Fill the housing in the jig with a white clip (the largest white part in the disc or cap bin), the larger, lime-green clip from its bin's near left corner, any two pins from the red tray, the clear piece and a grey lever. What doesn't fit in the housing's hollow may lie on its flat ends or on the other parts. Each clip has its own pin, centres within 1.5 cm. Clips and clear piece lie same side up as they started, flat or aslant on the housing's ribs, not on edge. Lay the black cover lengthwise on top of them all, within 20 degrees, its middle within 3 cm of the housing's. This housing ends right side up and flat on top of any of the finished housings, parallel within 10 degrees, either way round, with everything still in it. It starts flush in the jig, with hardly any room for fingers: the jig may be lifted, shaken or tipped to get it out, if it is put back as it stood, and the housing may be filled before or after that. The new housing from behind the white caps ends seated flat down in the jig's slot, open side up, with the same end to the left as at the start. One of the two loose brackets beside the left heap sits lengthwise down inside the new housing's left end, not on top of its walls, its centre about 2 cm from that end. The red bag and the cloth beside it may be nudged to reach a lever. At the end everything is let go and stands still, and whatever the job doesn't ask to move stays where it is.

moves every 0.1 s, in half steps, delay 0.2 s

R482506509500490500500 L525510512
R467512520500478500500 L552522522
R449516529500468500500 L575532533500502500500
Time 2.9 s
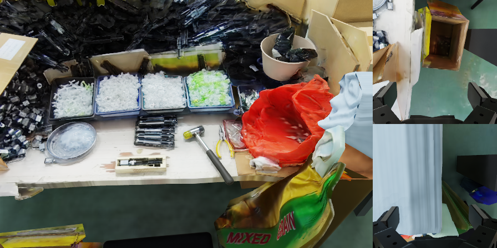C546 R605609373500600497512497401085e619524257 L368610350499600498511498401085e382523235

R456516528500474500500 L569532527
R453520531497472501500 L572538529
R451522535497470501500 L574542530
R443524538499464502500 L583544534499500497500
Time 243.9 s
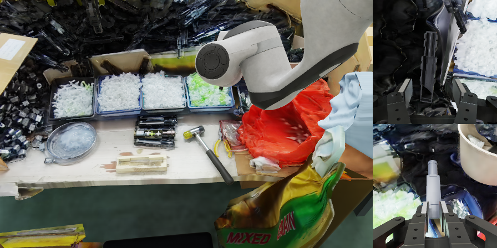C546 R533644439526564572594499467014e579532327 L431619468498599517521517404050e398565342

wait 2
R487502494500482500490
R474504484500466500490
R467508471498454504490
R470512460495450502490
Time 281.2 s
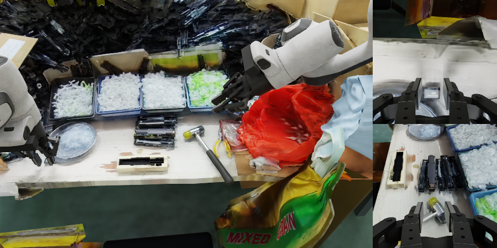C546 R518648408423564500500500600028e622557364 L399676382500600500400500492027e378526311

hold
hold
hold
hold
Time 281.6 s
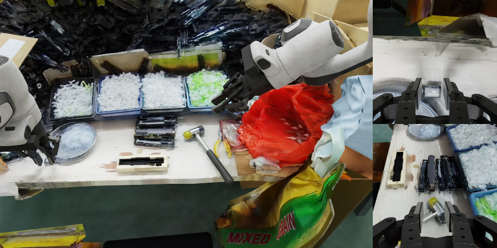C546 R518648408423564500500500600028e622557364 L399676382500600500400500492027e378527312

L498502499
L500504500
L500508500
L500510500
L501512498
L501512498
L501508498
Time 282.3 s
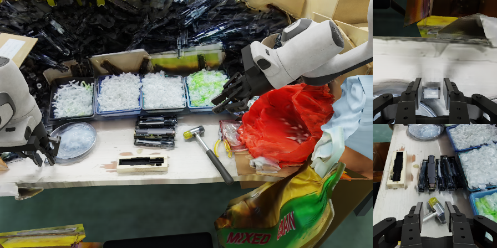C546 R518648408423564500500500600028e622557364 L399677382500600499400500492027e378527312

L502504501
L503502503
L503500503
L503502503
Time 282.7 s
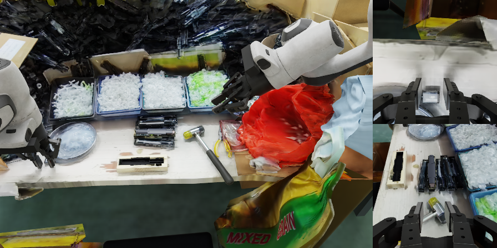C546 R518648408423564500500500600028e622557364 L398678382499600498400499492027e378527313

L503502503
hold
hold
hold
hold
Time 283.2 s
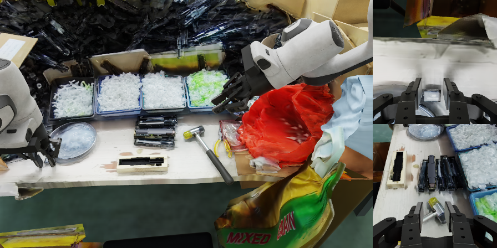C546 R518648408423564500500500600028e622557364 L399678382500600499400500492027e378528313

hold
hold
L498498499500500500473
L498498499500500500473
L498498499500500500476
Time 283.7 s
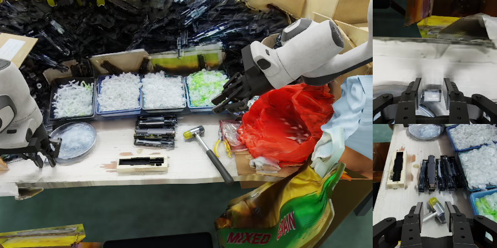C546 R518648408423564500500500600028e622557364 L399679382500600499400500492026e378528313

L499500497500500500480
L499500497500500500480
L499500497500500500480
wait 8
L498494495
L498486490
L499464484
L502440477
L527424475
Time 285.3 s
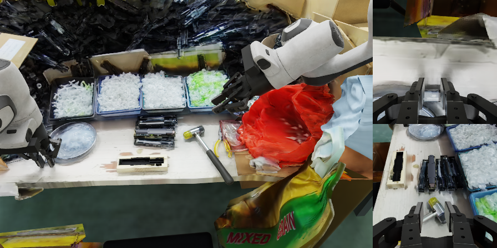C546 R518648408423564500500500600028e622557364 L399678382500600500400500492020e378527313

L548416474
L571430475499506502490
L584448480
L587466483
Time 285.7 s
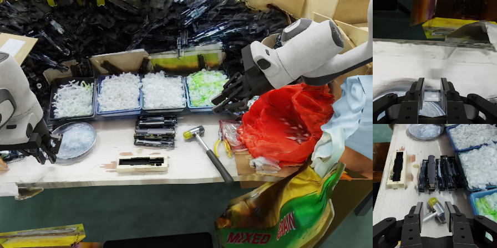C546 R518648408423564500500500600028e622557364 L402673381501600501400501491020e379524308

L593478486
L596480494
L593480499
L596482502496500500490
